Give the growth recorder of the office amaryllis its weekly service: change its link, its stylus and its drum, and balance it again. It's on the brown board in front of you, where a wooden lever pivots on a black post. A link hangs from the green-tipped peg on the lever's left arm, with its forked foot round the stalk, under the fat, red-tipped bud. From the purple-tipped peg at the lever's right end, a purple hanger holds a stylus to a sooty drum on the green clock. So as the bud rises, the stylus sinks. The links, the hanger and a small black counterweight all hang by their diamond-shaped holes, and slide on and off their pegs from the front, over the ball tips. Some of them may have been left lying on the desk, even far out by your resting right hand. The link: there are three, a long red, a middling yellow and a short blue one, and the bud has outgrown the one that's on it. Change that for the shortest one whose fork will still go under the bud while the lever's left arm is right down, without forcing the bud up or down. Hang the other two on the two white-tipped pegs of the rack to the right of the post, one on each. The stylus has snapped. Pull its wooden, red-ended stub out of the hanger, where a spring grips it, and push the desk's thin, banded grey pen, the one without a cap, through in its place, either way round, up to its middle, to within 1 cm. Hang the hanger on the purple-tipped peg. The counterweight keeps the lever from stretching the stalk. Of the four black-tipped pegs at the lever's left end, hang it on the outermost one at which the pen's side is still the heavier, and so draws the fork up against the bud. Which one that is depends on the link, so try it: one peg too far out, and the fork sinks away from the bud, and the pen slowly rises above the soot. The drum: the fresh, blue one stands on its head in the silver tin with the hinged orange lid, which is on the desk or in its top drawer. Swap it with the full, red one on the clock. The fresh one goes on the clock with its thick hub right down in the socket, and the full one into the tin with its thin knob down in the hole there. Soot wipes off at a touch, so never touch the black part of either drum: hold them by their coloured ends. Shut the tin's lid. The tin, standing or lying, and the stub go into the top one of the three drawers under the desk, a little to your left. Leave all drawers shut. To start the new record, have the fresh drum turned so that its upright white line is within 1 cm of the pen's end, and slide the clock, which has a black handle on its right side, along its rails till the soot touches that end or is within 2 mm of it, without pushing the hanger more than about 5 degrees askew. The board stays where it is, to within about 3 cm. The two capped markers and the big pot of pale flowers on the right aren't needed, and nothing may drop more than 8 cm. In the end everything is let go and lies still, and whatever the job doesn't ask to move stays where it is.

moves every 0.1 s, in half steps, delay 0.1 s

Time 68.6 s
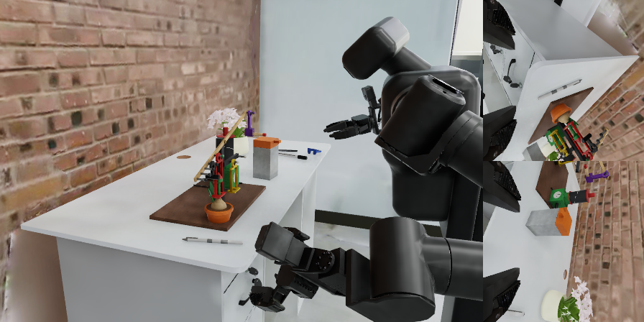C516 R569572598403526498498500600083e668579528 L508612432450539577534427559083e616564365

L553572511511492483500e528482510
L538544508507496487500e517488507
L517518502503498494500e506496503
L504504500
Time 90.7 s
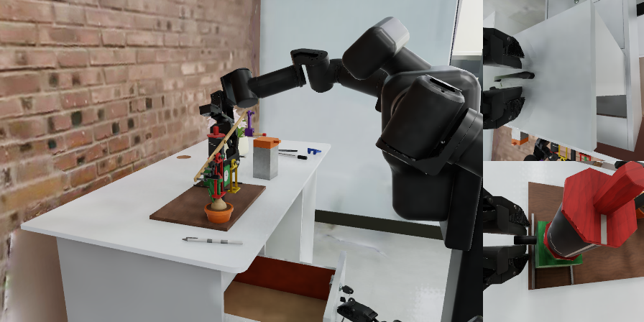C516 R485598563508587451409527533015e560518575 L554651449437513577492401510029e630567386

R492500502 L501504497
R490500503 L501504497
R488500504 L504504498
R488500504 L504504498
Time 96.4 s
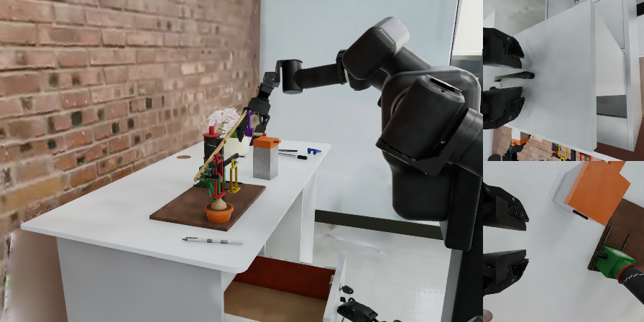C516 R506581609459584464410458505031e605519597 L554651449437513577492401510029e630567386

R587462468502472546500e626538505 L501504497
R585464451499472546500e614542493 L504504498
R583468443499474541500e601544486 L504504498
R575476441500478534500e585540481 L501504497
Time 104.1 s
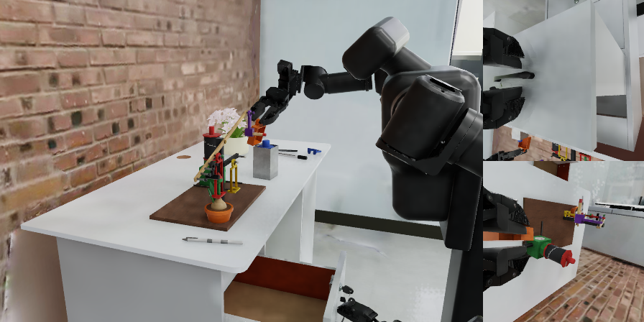C516 R510558586448545427415479548019e621521598 L554651449437513577492401510029e630567386

R488504511494502488500 L504504498
R489506510494500489500 L504504498
R488506508493500486500 L501504497
R486508507493502486500 L501504497
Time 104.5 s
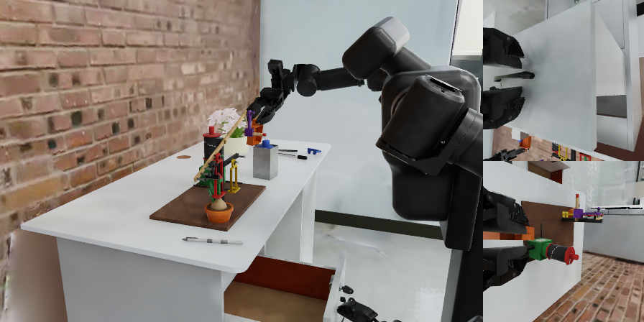C516 R507558588453547425413491548019e613518598 L554651449437513577492401510029e630567386

R488506508493502486500 L503504496
R490506507494500488500 L503504496
R490506507495500491500 L502504499
R492506506495502491500 L502504499
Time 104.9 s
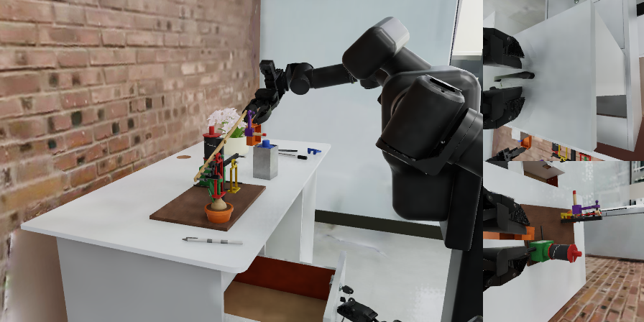C516 R505559589457547423413500549019e607516597 L554651449437513577492401510029e630567386

R492506506495500491500 L503504496
R491506505494500492500 L503504496
R491506505495502491500 L501504497
R494506505495500491500 L501504497
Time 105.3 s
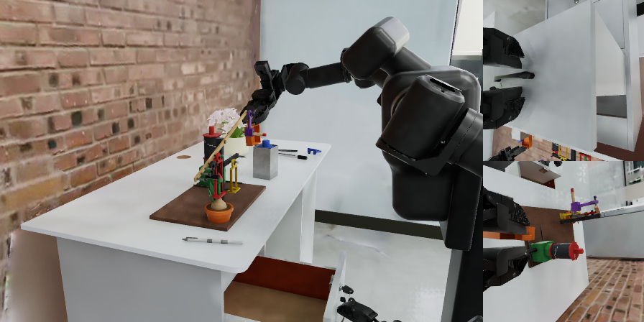C516 R503560590460547421413507549019e602515597 L554651449437513577492401510029e630567386

R494506505495500491500 L504504498
R494506505496502493500 L504504498
R493506504496500493500 L501504497
R493506504494500492500 L501504497
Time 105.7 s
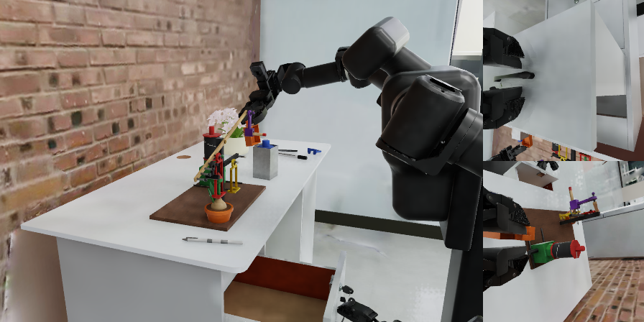C516 R502560591463547420414514548019e597515596 L554651449437513577492401510029e630567386

R493508504495502491500 L503504496
R494508505496502493500 L503504496
R493506504496500493500 L502504499
R496506502 L502504499
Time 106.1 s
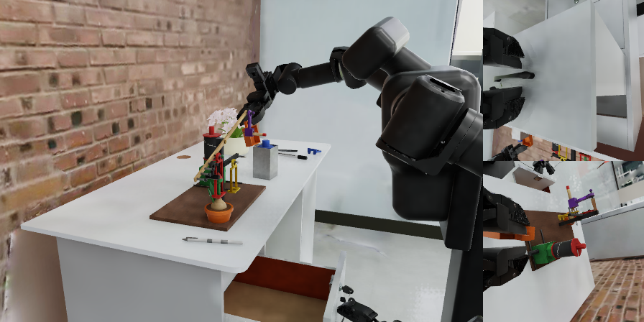C516 R501561591465546418415520548019e593516595 L554651449437513577492401510029e630567386

R498504501 L503504496
L503504496
L501504497
L501504497
L503504496
L504504498
L502504499
L501504497
L503504496
L503504496
L501504497
L502504499
R500498500499502498500e500498500 L504504498
R498488501496506497500e509490500 L503504496
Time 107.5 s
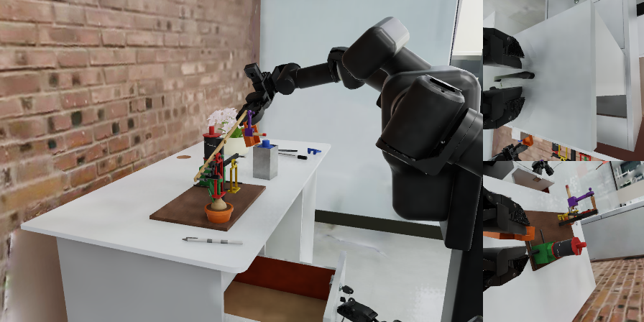C516 R500561591465546418415521549019e592515594 L554651449437513577492401510029e630567386

R497476499495512496500e520478503 L501504497
R497462499495518496500e533466503 L501504497
R501454497493522495500e544458502 L503504496
R508456494491524491500e552458500 L503504496
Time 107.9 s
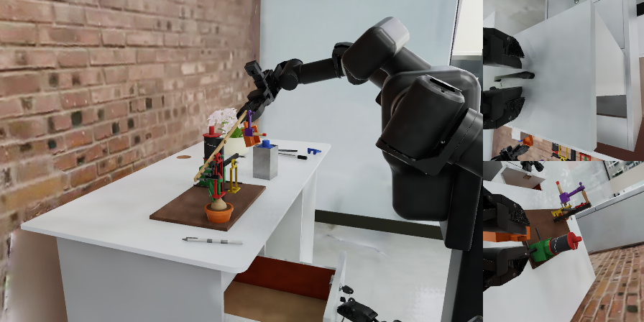C516 R500556592456544422424528558019e598510595 L554651449437513577492401510029e630567386

R520466490490526485500e559460501 L502504499
R527474482489526483500e564466498 L502504499
R535484473486524482500e566474497 L503504496
R543494462485520481500e566482497 L503504496
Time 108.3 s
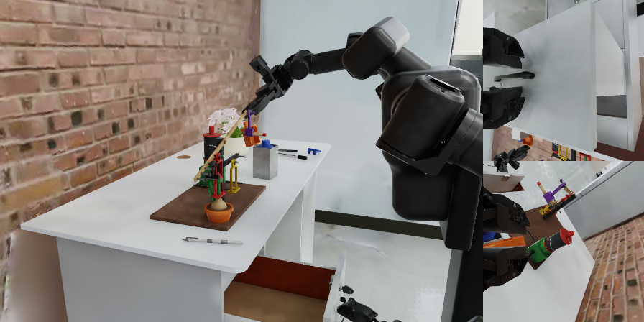C516 R505553589447545428441542569019e610504595 L554651449437513577492401510029e630567386

R549506455487516480500e562490497 L501504497
R548510448488512481500e556496496 L501504497
R547512447491508482500e548502498 L503504496
R541512449492504484500e538504499 L504504498
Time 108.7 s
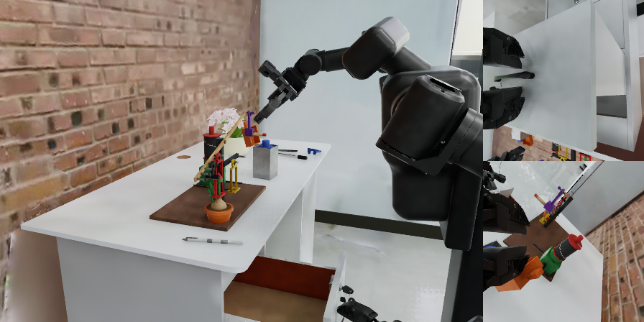C516 R515557580447548430457556571019e621503594 L554651449437513577492401510029e630567386

R532506457493500490500e526504498 L502504499
R518502473497500495500e515504499 L501504497
R505496488e506502499 L503504496
R498492496 L503504496
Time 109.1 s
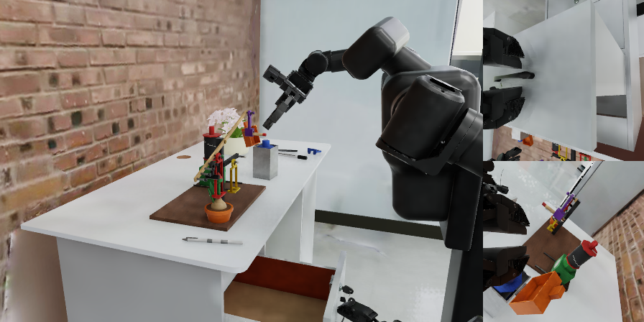C516 R520559574450549429461561569019e625503594 L554651449437513577492401510029e630567386

R497492499 L501504497
R497492499 L502504499
R497494499 L504504498
R497494499 L503504496
R497492499 L501504497
R497492499 L501504497
R497492499 L503504496
R497494499 L503504496
R497494499 L502504499
R497494499 L502504499
R497494499 L503504496
R497496499 L503504496
R497496499 L501504497
R497496499 L501504497
R497496499 L503504496
R497496499 L504504498
R499496498 L502504499
L501504497
L503504496
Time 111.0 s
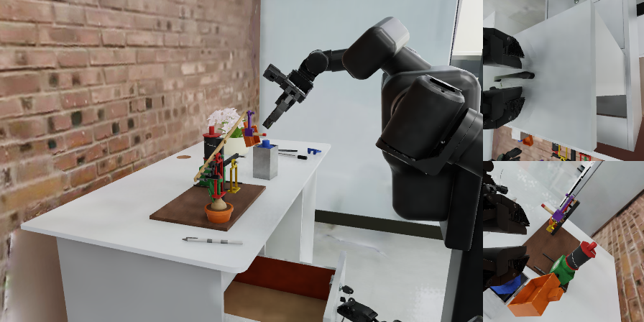C516 R520558574449548429461560569019e625503594 L554651449437513577492401510029e630567386

R498500501e497496499 L503504496
R490500498504504495500e493480495 L501504497
R483502498512508492500e486462487 L502504499
R479504495519512488500e483444480 L504504498
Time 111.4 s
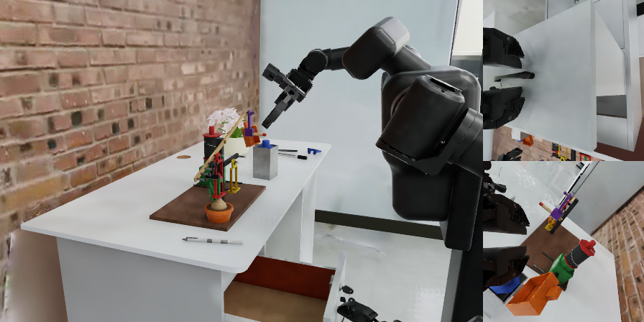C516 R517558574448552432465559573019e623498592 L554651449437513577492401510029e630567386

R477510494524516485500e476432472 L503504496
R478516496527518482500e470424464 L501504497
R482522500529520478500e464420453 L501504497
R491530505533522476500e461420446 L503504496
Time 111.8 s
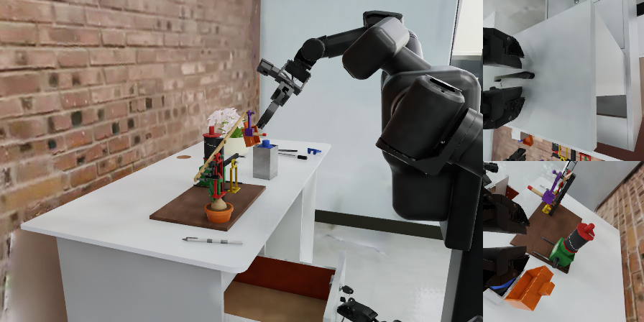C516 R512560573447570452483547587019e618484584 L554651449437513577492401510029e630567386

R501534511536524474500e459424438 L503504496
R512534514535526473500e457430434 L502504499
R521532519535526473500e458438432 L502504499
R530530523534524474500e459448433 L503504496
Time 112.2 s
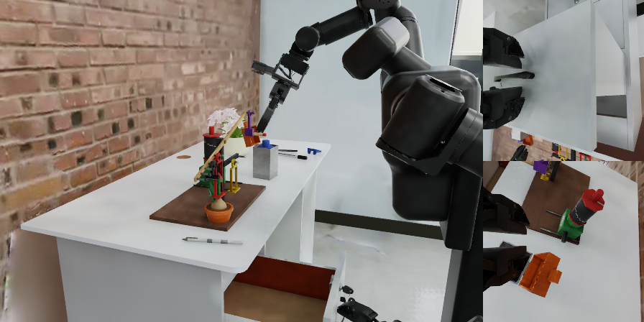C516 R513567576456588483509524597019e609470572 L554651449437513577492401510029e630567386

R533524524531520477500e463460438 L503504496
R532518522526516480500e471470448 L501504497
R526512516519514485500e477480460 L501504497
R519508510513508491500e487488475 L503504496
